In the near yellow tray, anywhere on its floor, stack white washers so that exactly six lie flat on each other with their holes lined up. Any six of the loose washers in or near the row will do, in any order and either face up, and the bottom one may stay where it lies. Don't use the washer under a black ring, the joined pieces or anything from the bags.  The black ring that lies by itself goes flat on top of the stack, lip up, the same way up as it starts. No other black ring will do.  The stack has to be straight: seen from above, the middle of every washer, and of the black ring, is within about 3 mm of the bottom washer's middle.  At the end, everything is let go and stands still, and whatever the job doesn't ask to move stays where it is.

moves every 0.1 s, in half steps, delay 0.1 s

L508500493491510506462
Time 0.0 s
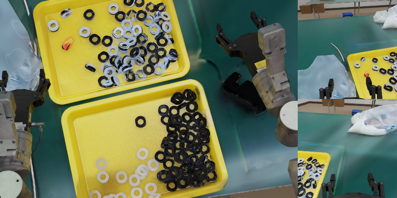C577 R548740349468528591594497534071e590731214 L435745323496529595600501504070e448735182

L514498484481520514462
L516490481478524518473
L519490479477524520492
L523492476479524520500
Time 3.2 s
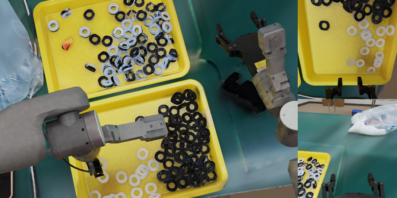C577 R548740349468528591594497534071e590731214 L473754280500600499528500404033e407653256

hold
hold
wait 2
L501508494500484500500
L502516488500468500500
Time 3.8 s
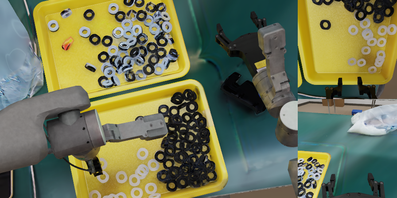C577 R548740349468528591594497534071e590731214 L472755280499600500530500405033e408653257

L507526479498464498500e505504507
L507530477498464498500e518480512
L501532478500464502500
L501530478502468502500
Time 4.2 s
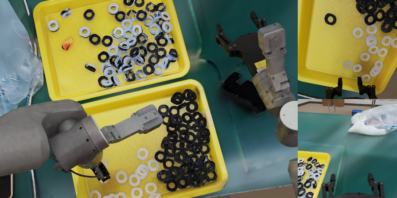C577 R548740349468528591594497534071e590731214 L474760277500600499555499416033e408654258

L502522482500480502500
L502518482498482502500
L503518486500480500500
L503518486500482500500
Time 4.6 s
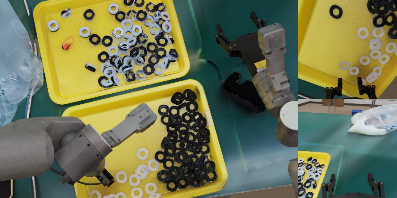C577 R548740349468528591594497534071e590731214 L474764274499600500568500427033e410655259

L503516486498484500500
L504508491498492500500e492520498
L502508492500488500500e491524496
L504510491500480498500
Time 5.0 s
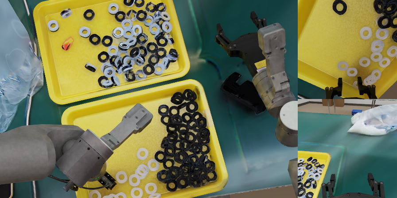C577 R548740349468528591594497534071e590731214 L474766272499600500575501434033e410657260

L504512489498478500500
L502510490498484500500
L501506494500494500500e495518497
L500504498e493514496
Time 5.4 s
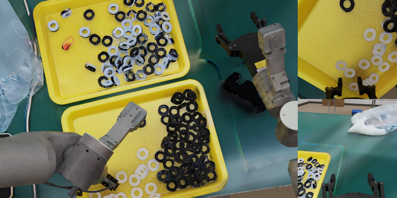C577 R548740349468528591594497534071e590731214 L474768270499600499583500444033e409660260

L503502497
hold
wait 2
L502516500
L502534500
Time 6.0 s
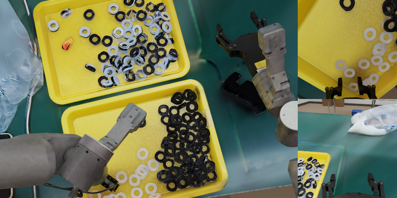C577 R548740349468528591594497534071e590731214 L475769270499600499583500444033e409662259

L501536496
L499528496e496534499
L500518498e493530494
L500512498
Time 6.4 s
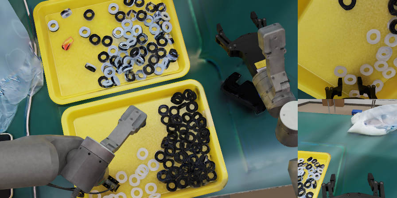C577 R548740349468528591594497534071e590731214 L475774270499600499583500444033e409666260

L500506498500498500485
L500502500500498500485
L498502502500500500490
L498502502500500500493
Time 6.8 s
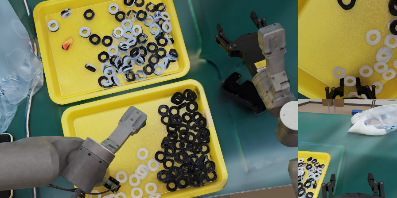C577 R548740349468528591594497534071e590731214 L475775270500600499583500444025e408668260

L498502502500498500493
L498502500500498500493
L498490500
L498478500
L506476501500518500490
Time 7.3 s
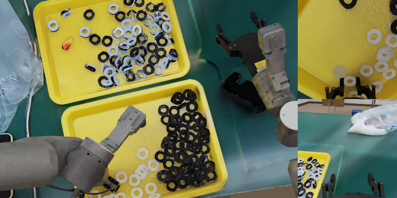C577 R548740349468528591594497534071e590731214 L475774270500600499583500445025e408668260

L513484505500534500490
L522486503500538500490
L524484503500538500490e516500514
L528482502500538498490e517498516
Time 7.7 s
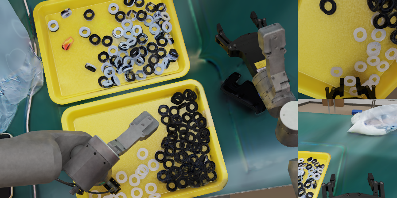C577 R548740349468528591594497534071e590731214 L477771270499600499569500428025e410666261

L531484500500538498490
L529482500500540500490
L529482500500540500490
L524486501500538498490e529472518
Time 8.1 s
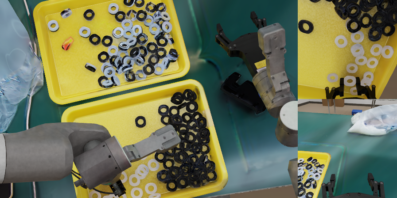C577 R548740349468528591594497534071e590731214 L482768270499600499546500411025e414665264

L520488500500538498490e529464518
L505492503502522502490
L500496498500506502490
hold
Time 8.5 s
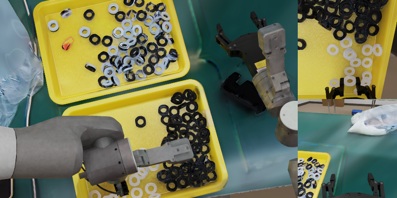C577 R548740349468528591594497534071e590731214 L485766270499600500528500404025e418661267

hold
hold
L500516498
L502536500
L503538497e525498516
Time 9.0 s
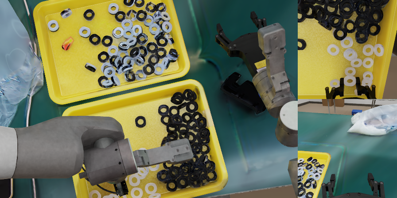C577 R548740349468528591594497534071e590731214 L485768271499600500528500404025e418661267

L501528494e527484516
L496516501
L498510502
L502504500
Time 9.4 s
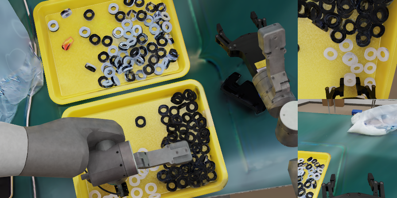C577 R548740349468528591594497534071e590731214 L485773270499600500528500404025e422661269

L502502498e507492504
L502502498500500500514e507492504
L500500500500500500507
hold
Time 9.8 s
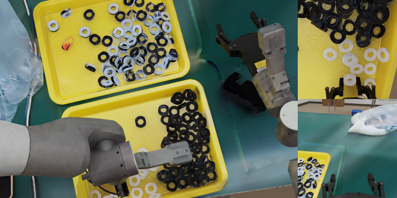C577 R548740349468528591594497534071e590731214 L485774270499600499528500404030e423660270

hold
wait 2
L500488500
L500476500
L485472513
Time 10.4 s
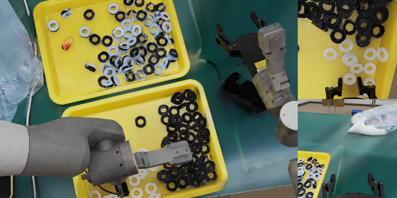C577 R548740349468528591594497534071e590731214 L485772270499600499528499404033e422659269

L471476522e483462482
L466480525e483462482
L476488517
L481496512
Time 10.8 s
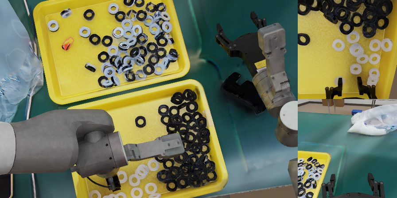C577 R548740349468528591594497534071e590731214 L480768274499600499528499404033e419653267

L481500512
L481500512
L485500511
L488502510
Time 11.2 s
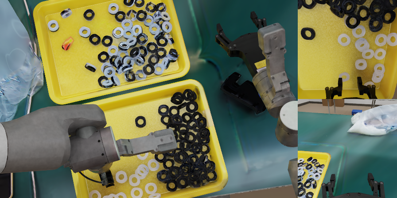C577 R548740349468528591594497534071e590731214 L477768276499600499528499404033e418652265

L487502512
L485502511
L488500510
L493500505
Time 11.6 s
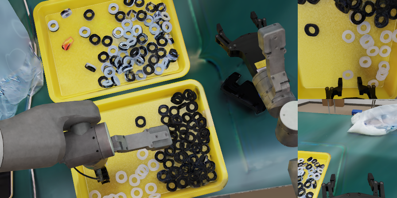C577 R548740349468528591594497534071e590731214 L475768277499600499528499404033e417652264

hold
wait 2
L500516502
L500534500
L501536496
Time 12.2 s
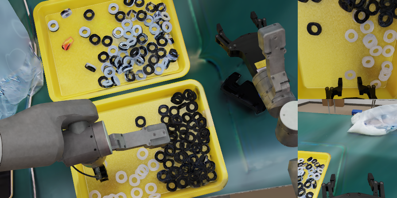C577 R548740349468528591594497534071e590731214 L474770278499600500528500404033e416653264

L501530496
L500518498e494526501
L500512498e492522498
L502506498500500500485
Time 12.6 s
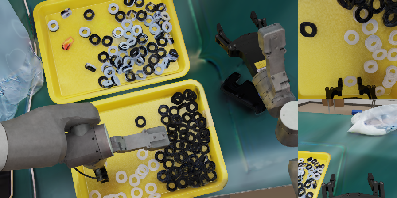C577 R548740349468528591594497534071e590731214 L474775278499600499528500404033e417657265

L500502500502500500485
L500502500502500500490
L500502498500500500493
L500502498498500500493
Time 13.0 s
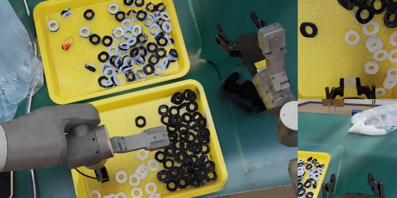C577 R548740349468528591594497534071e590731214 L474775278499600500528501404026e416658265

L501502496498500500493
L501490496
L500478498
L523462487
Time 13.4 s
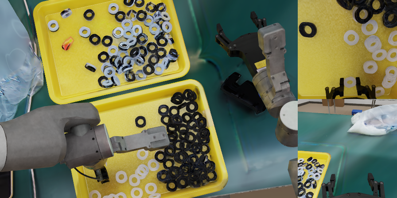C577 R548740349468528591594497534071e590731214 L474774278499600499528499404026e416658265

L547456473
L561456464
L561456464
L537472479e534470515
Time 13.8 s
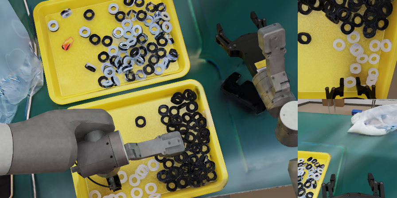C577 R548740349468528591594497534071e590731214 L483766272499600499530499405026e419655266

L513490495e521476507
hold
hold
hold
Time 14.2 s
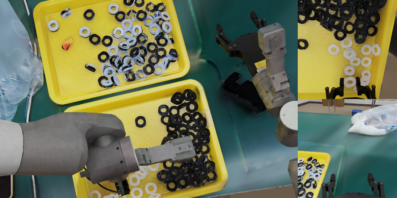C577 R548740349468528591594497534071e590731214 L486764271499600499528500404026e422652268

hold
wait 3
L500524500
L500546500
L499544496
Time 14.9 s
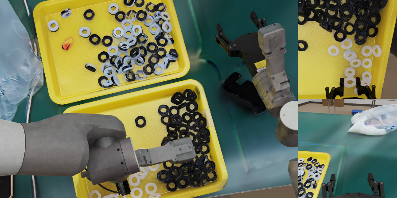C577 R548740349468528591594497534071e590731214 L486766271499600500528500404026e423653269

L499532496
L500518500
L500512500
L500506502
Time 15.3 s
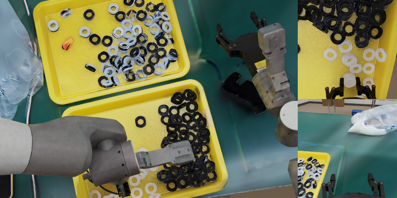C577 R548740349468528591594497534071e590731214 L486772270499600499528500404026e424658270

hold
L500502500500500500514
L500502500500500500507
hold
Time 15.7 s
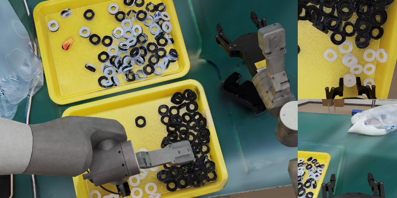C577 R548740349468528591594497534071e590731214 L486772270499600499528500404031e424658270

hold
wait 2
L500488500
L500476500
L519470508e518472504
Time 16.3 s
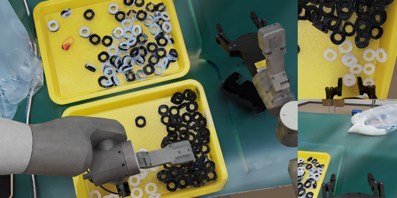C577 R548740349468528591594497534071e590731214 L486771270499600499528500404033e425657271

L532474511e534472511
L537480516
L524486511
L518494510
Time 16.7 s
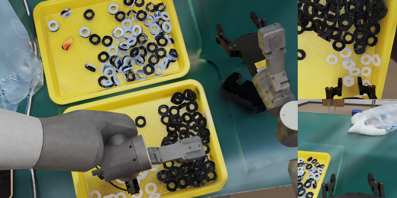C577 R548740349468528591594497534071e590731214 L491767272499600499528499404033e429653272

L519498508
L519500506e529488508
L516500503e527486508
L513500507
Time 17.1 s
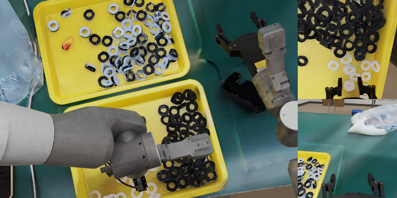C577 R548740349468528591594497534071e590731214 L495767273499600499528500404033e433652274

L513500507
L516500503
L512500501
L506500501
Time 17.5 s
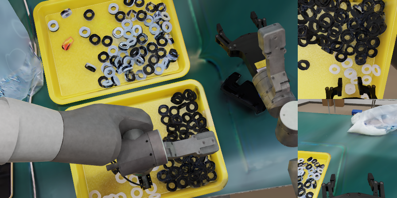C577 R548740349468528591594497534071e590731214 L497767274499600499528500404033e436652274

hold
hold
hold
L500516498
L500532500
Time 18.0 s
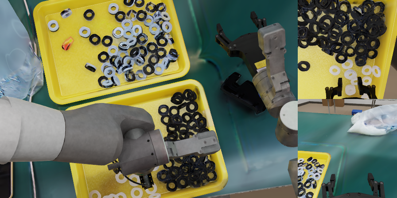C577 R548740349468528591594497534071e590731214 L498768274499600500528500404033e437652275

L498536498
L498528498
L500518498
L500510500e494520501
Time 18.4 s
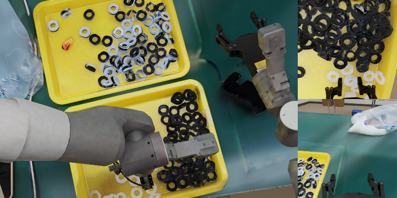C577 R548740349468528591594497534071e590731214 L498773274499600499528500404033e438656276

L500504500502500500485e492516500
L500502500500500500485
L500500500500500500490
L498500500500500500493
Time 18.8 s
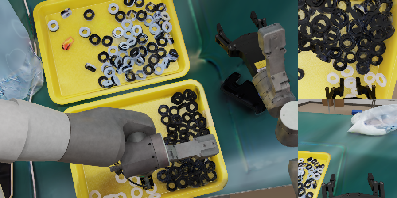C577 R548740349468528591594497534071e590731214 L498774274499600500527500404026e437659276

L498500500500500500493
L500500500500500500493
L500488500
L500476500
L477464495
L452460488
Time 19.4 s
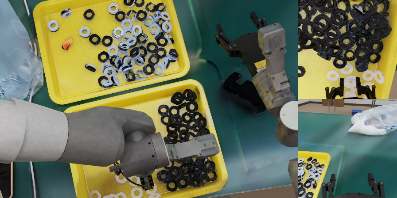C577 R548740349468528591594497534071e590731214 L497771274499600500527500404026e435656275

L438458485
L436460482
L461474490
L486490497
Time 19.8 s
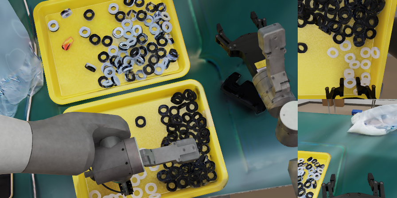C577 R548740349468528591594497534071e590731214 L487764271499600500527500404026e426650269

hold
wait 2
L500520500
L500542500
L500544498
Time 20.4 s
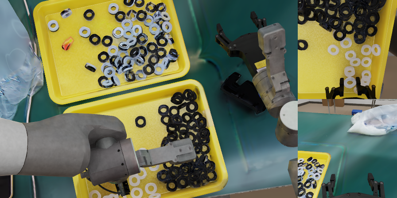C577 R548740349468528591594497534071e590731214 L486765271499600500527501404026e425650269

L500532498
L500518500
L500512500
L502506500
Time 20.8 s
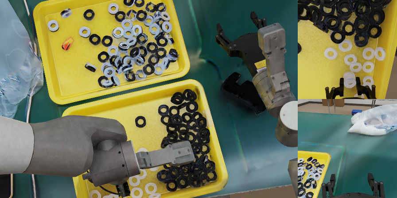C577 R548740349468528591594497534071e590731214 L486771270499600500527500404026e426655271

hold
L502502502500500500514
L502502502500500500507
hold
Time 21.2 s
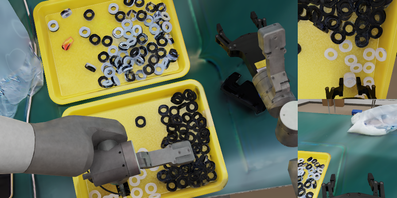C577 R548740349468528591594497534071e590731214 L486771271499600500527500404031e426655271

hold
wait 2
L500488500
L500476500
L512474502500486498500
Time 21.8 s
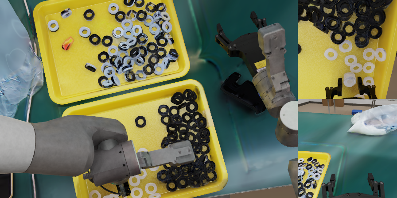C577 R548740349468528591594497534071e590731214 L486770270498600500527500404033e426654271

L523482505500472498500
L530490511502474500500
L530496511502480500500
L525498507500486500500
